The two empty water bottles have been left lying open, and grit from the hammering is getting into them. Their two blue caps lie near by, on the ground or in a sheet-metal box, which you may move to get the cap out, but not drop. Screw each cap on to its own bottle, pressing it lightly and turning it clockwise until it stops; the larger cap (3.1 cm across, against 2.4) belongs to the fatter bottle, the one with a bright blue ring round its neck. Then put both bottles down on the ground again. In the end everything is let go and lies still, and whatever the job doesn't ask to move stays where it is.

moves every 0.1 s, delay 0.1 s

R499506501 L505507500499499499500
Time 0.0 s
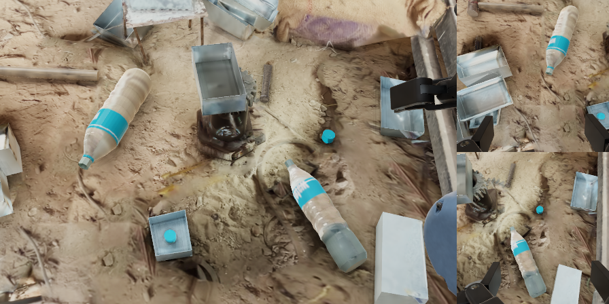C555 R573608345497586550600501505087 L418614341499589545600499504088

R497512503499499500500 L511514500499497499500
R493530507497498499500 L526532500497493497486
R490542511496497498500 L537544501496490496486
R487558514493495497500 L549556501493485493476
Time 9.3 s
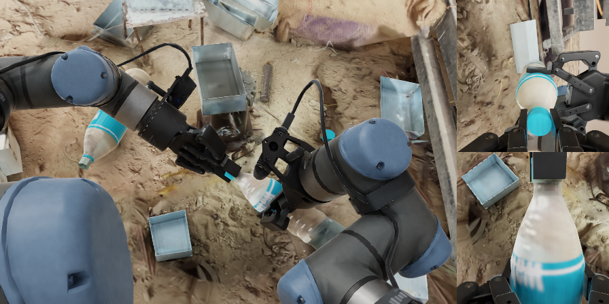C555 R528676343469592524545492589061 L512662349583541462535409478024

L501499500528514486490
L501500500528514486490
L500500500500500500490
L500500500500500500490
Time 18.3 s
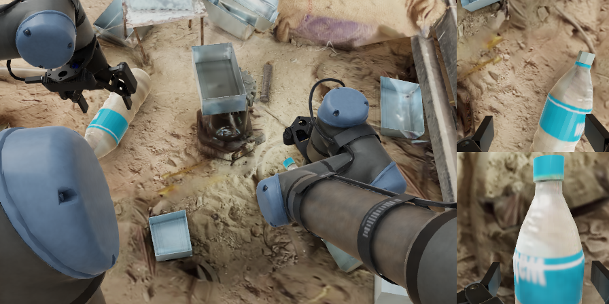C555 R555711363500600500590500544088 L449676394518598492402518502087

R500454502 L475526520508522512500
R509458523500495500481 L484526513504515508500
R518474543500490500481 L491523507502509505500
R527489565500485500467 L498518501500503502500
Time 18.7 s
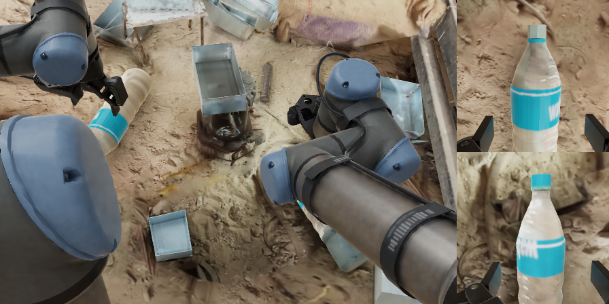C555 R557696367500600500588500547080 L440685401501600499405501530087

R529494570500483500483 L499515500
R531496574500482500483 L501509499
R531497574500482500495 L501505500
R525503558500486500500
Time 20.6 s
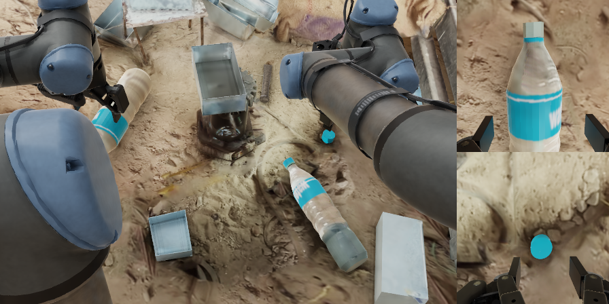C555 R572699407500600500568500573051 L439690402500600499405500532087

R500521499 L500528500500499500500
R500527499 L500540499
R500529499 L500543499
R500526500 L500537499
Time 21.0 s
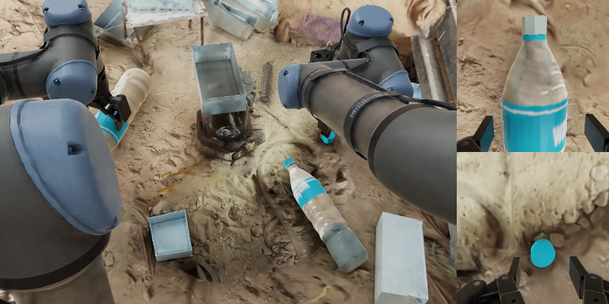C555 R573706407500600500568500573051 L439700402500600499405500531087

R500520500 L500527499
R500515500 L500521499
R500509500 L500513499
R500506500 L500509499
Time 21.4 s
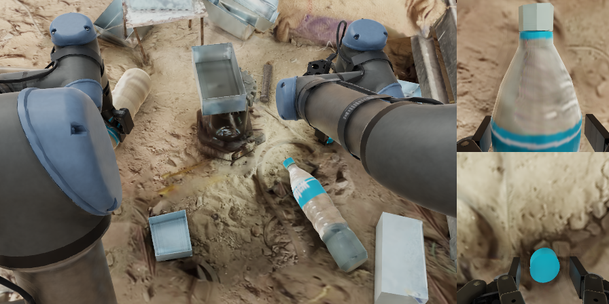C555 R573713407500600500568500573051 L439709402500600499405500531087

R500503500500500500460 L500504499500500500460
R500501500500500500460 L500502499500500500460
R500500500500500500460 L500500499500500500460
R500499500500500500466 L500500499500500500460
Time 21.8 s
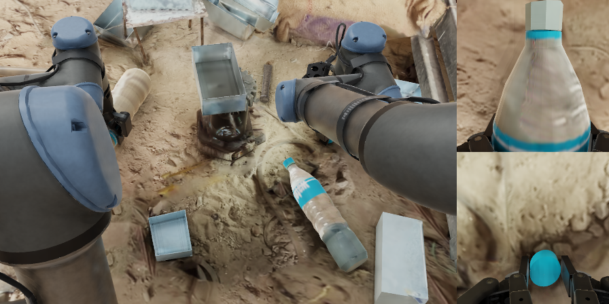C555 R573714407500600500568500573032 L439711402500600500405500531074

R500499500500500500470 L500500499500500500460
R500500500500500500470 L500500499500500500460
R500499500500500500470
hold
R500492500 L500496499
R500485501 L500492499
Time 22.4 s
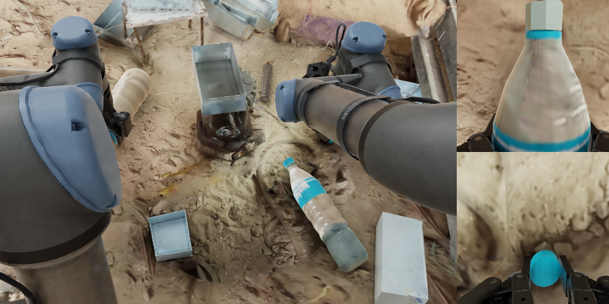C555 R573714407500600499568500573030 L439711402500600500405500531074

R496466499502500502490 L501480499499498499490
R492452497503500504490 L502469500499496499490
R480438489505500508490 L510457498497490497490
R471437483506500510490 L517453495496486496490
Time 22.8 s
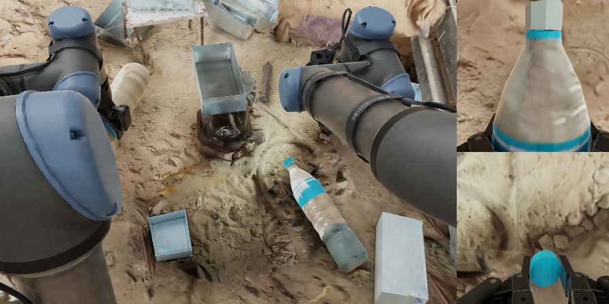C555 R571702406497600502568501573030 L440704401501600498404501528074

R462436478508500512490 L528451492493479494490
R459439477508500513490 L532454490492475493490
R457440475509500515490 L536458489489471493490
R456441474510500517490 L536461488488470493490
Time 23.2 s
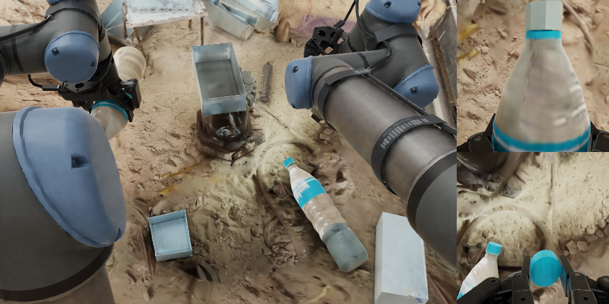C555 R558679398482598511568504574030 L450688398510599490401510501074

R456442473511500518490 L536464489485469494490
R455442473511500518490 L536465488484469495490
R455442473511500518490 L536466489483470497490
R455441473511500518490 L537467488483470497490
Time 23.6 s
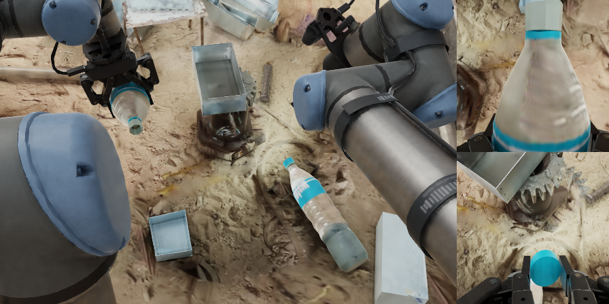C555 R544661390463591522566509574030 L461676395522595479407514466074

R456441473511500518490 L538466488482472498490
R456442473511500518490 L540464487482473499490
R455442474510500517490 L540462487483478500490
R454443475509500516490 L540462487486481500490
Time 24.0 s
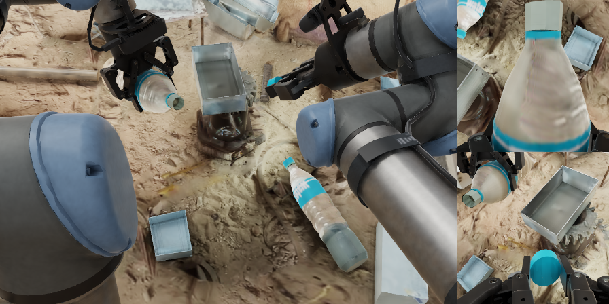C555 R527637379442574534563514576030 L477662390535588467428503431074

R460457483508499513490 L534466490490487500490
R468472489507499511490 L528471491492490500490
R479493499503500506490 L518479495495494500490
R484503503 L512486496497496500490
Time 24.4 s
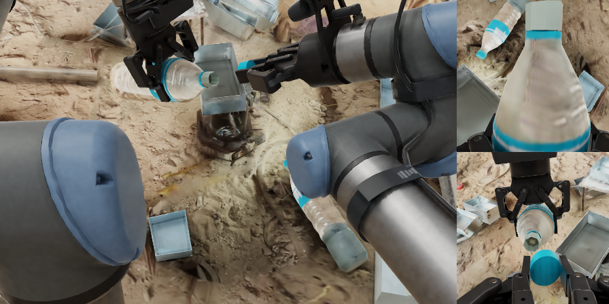C555 R513623373431560540560517578030 L488650386541583462440493420074

R492507504 L506494499
R496504502 L502497499
L500498500
hold
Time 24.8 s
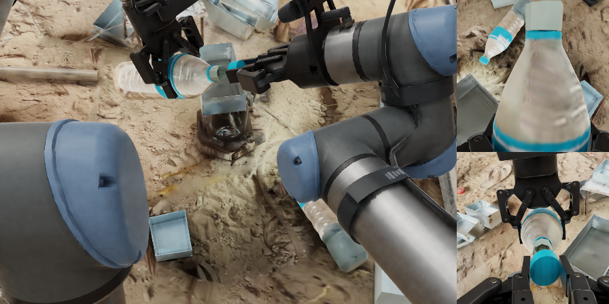C555 R511624374431559541561518578030 L490648386541583462442491419074

hold
R497502501501500500490
R495504502
R494506503502501499490
R494506504
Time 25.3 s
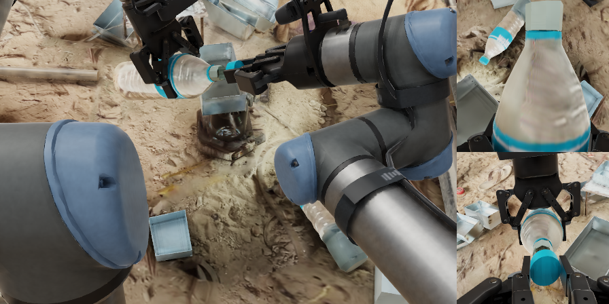C555 R510624374431559541561517578030 L490648386541583462442491419074

R494506504
R494505504
R493505504
R493506504
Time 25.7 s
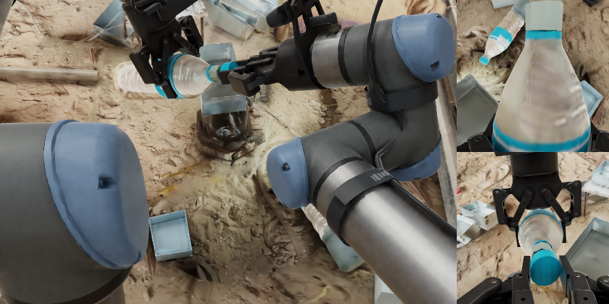C555 R507627376431559543561515577030 L490648386542583462442491419074

R493506504
R494506504
R495505503
R497504503
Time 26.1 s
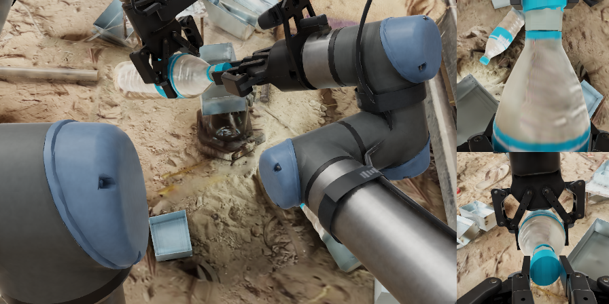C555 R505629377431559542561515577030 L490648386542583462442492419074

R499502501
hold
hold
hold
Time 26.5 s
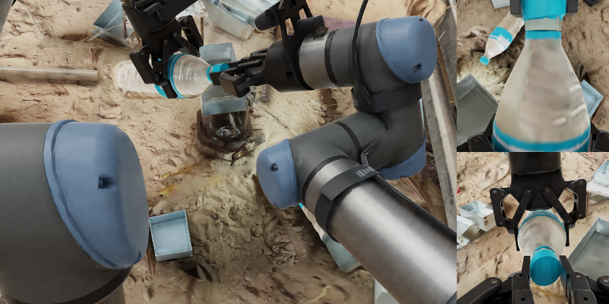C555 R504629378431559542561516577030 L490648386542583462442492419074

R500500500492508505490
R500500500483515511490
R499500501477521515490
R499500501477520515490
R499500501477520515490
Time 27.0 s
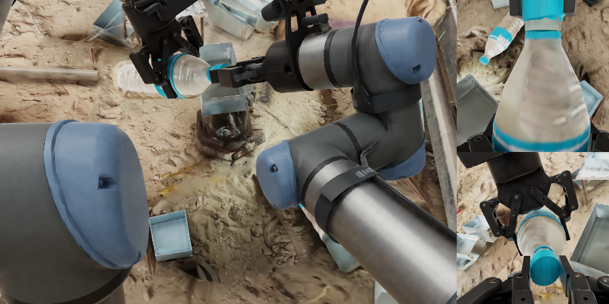C555 R504629378432559543570538560030 L490648386542583462442491419074

R500501501476520515490
R500500500500500500490
R500500500500500500490
R500499499504497498490
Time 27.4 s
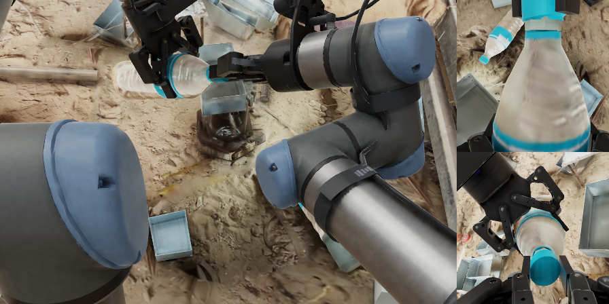C555 R504629378431559543573554542030 L490648386541583462442491419074

R500499499493506505490
hold
R500500500501499499490
R499501501
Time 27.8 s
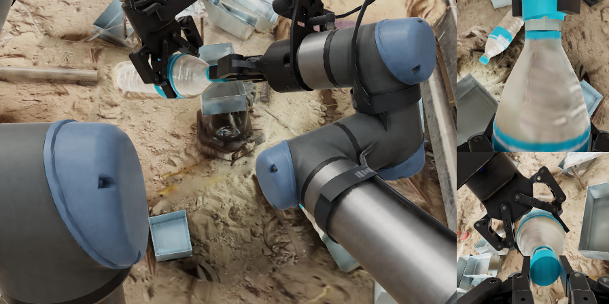C555 R504629377431559543573556540030 L490648386541583462442491419074

R499501501
R498501501499501501490
R497502501497502502490
R498502501488510508490
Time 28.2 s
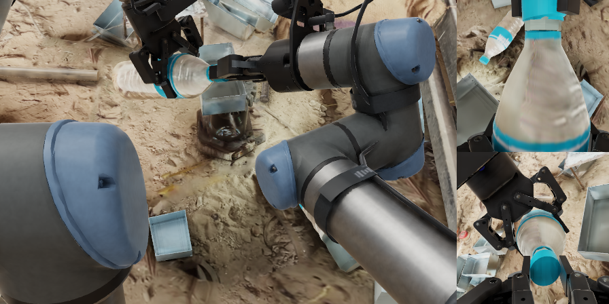C555 R504629378431559543573555541030 L490648386541583462442492419074

R499502500479517513490
R499502500473523517490
R500502500472524517490
R500501500471524518490
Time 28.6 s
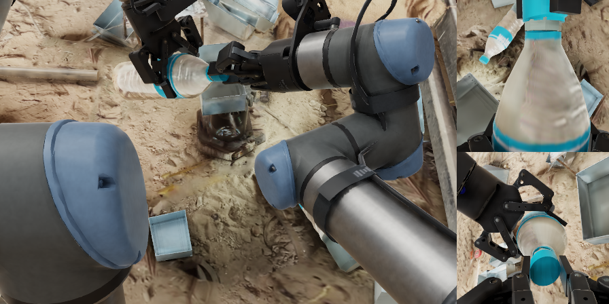C555 R503629378431558543568573510030 L490648386541583462442492419074

R500501500471524518490
R500500500472524518490
R500501500472524517490
R500501500472524518490
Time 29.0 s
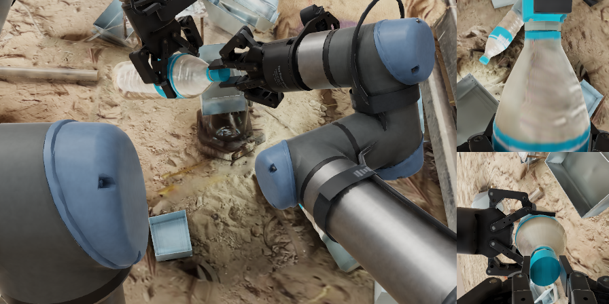C555 R504629378431559543546581464030 L490648386542583462442492419074

R499501500471524518490
R499501500471524518490
R499501500471524518490
R499501501472524518490
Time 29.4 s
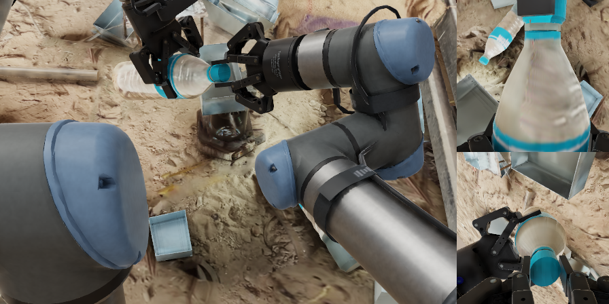C555 R504629378431559543517570431030 L490648385541583462442491419074

R499501501472524518490
R499501501482516511490
R499501500492507505490
R500500500
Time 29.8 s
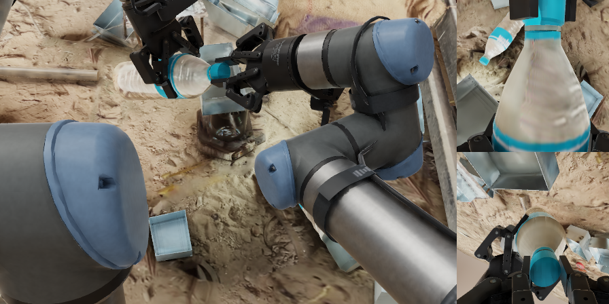C555 R503629378431559543482543412030 L490648385542583462442492419074

hold
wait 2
R501499500
R502498499
R502498499
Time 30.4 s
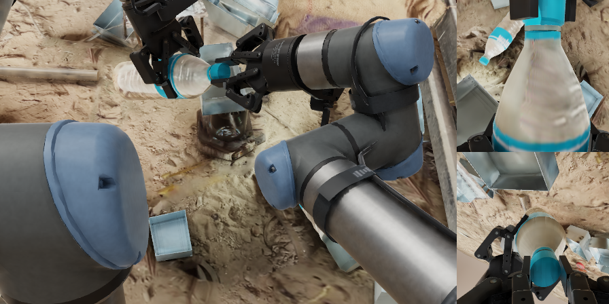C555 R503629378431559543482543412030 L490648385542583462442491419074

R501498499
hold
hold
R500499500502499499490
R499500501503498498490
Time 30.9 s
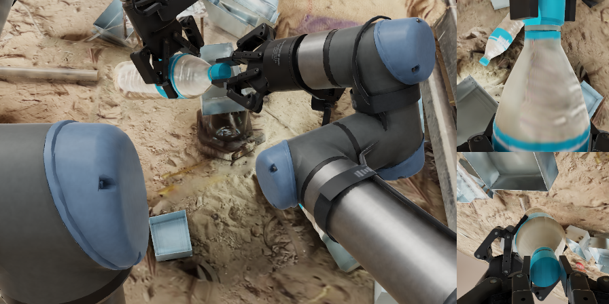C555 R504629378431559543482543412030 L491648385542582462442492419074

R498500501504498498490
R498501501503498498490
R498501501
R498502501502498498490
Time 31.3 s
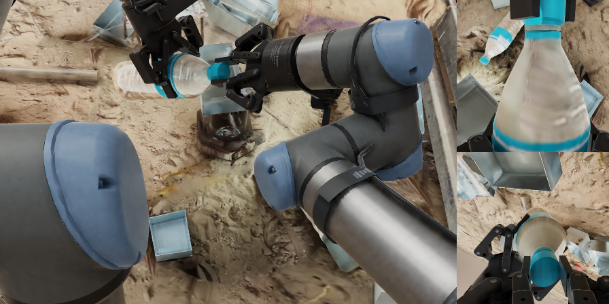C555 R503629378432559543485547413030 L490648386542583462442492419074

R498502501503497498490
R498502502504497498490
R498501501502498499490
hold
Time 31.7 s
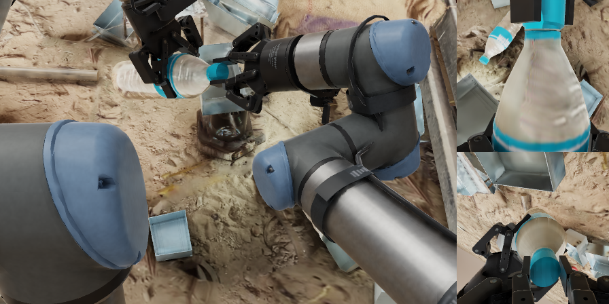C555 R503630379432559543489550414030 L490648386541583462442492419074

hold
hold
hold
R499501500490508506490
R499501501480517513490
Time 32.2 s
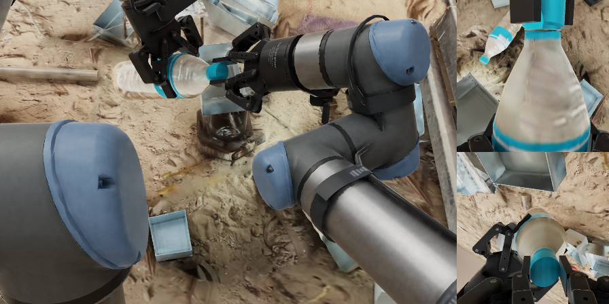C555 R503630379432559543488549414030 L490648386541583462442492419074

R499501501472524518490
R499501501472524518490
R499501501472524518490
R499501501472524518490
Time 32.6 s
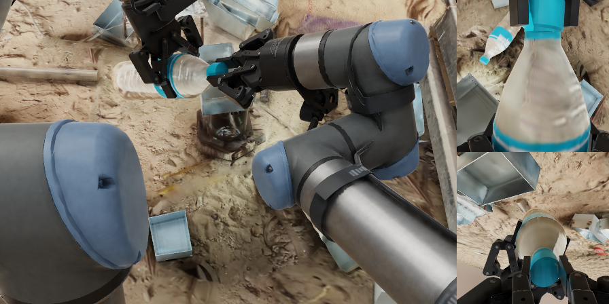C555 R503630379431559543457515411030 L490648386541583462443492419074

R499501500472524518490
R500501500472524518490
R500502500472524518490
R500502500472524518490
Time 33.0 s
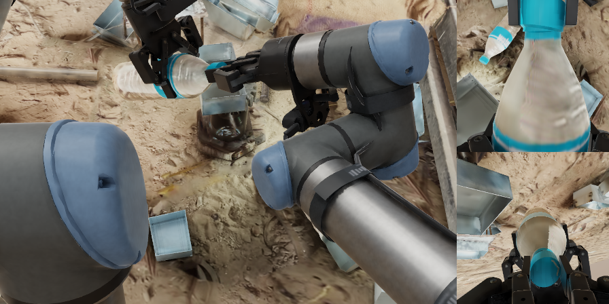C555 R503630379431558543434474430030 L490648386541583462443491419074

R500502500471524518490
R500502500471524518490
R500500500500500500490
R500500500500500500490
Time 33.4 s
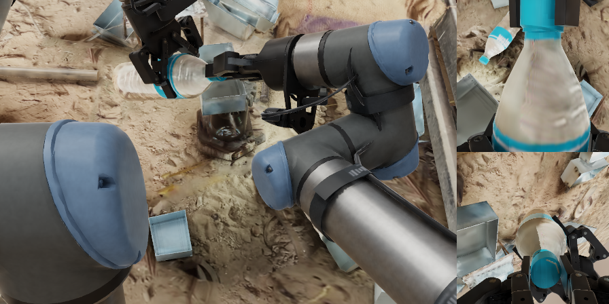C555 R503630379431559543428441464031 L490648386541583462443491419074

R500500500504497497490
R501500499492507505490
hold
hold
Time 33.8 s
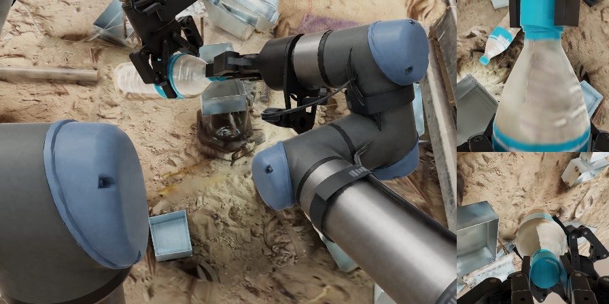C555 R503630379431559543427443462031 L490648386542583462442491419074

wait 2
R501499499
R502498498
R502498499
R501498499
hold
L498500501
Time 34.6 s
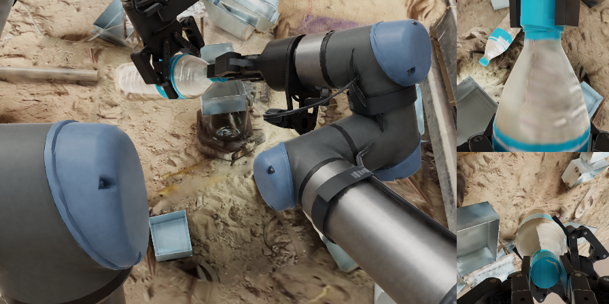C555 R503630379431559543427443462031 L491648385542582462442491419074

L498500501
L498500501
L498500501
L498500501
R500499500500500500525 L498500501
R499499500500500500525 L498500501
R502497499500500500525 L498501501
R504495498500500500518
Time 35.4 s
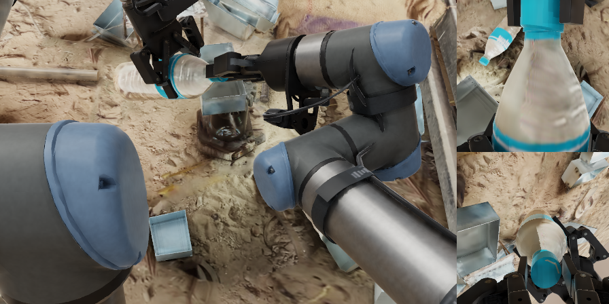C555 R503630379432559543427443462037 L491648385542583462442491419074

R511490494500500500510 L491509503503503500490
R515486491500500500505 L484517505505506500490
R522480486501500499530 L468534510512515500490
R525478484501501499525 L459544513516521500490
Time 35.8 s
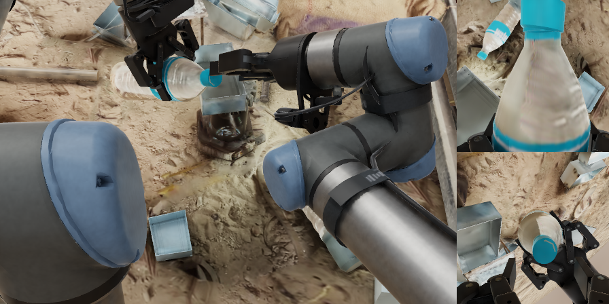C555 R507626376431559543427443462061 L487652387540584464438495421074

R525478485501501498527 L450551516521530500490
R522481487500501498514 L449550516523534501490
R515487491 L449548516524539503490
R510491494 L449547516523540505490
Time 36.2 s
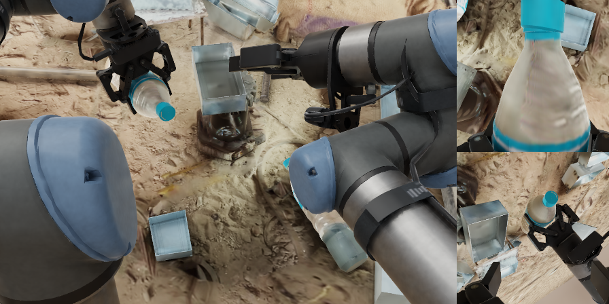C555 R515620371433560544426445462087 L472668392529592472417510445074

R504496498 L450547517521541507490
R502497500 L449549516519540508490
L450553516515537508490
L451557515512534509490
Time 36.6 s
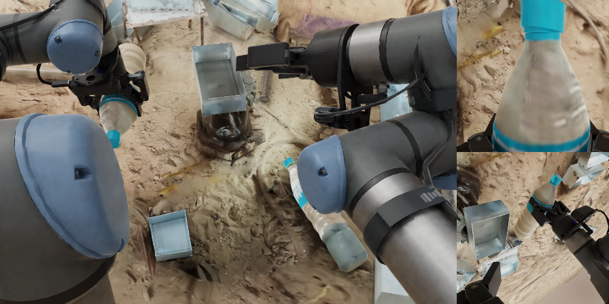C555 R517618370433560544425445462087 L451687398509599491400510501074

L466554511508524507490
L481547505505516505490
L495533501501506501490
L498524500
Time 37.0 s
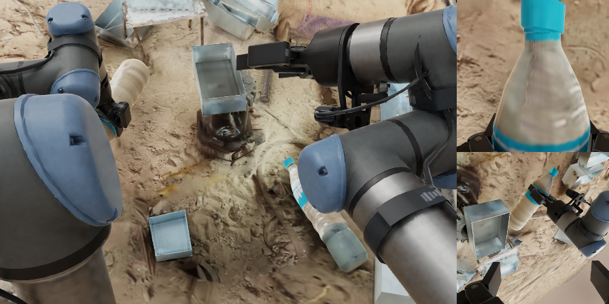C555 R517617370433560544425445462087 L440705402500600499405500530074

L500513499
L500510499
L500505499
L500504500
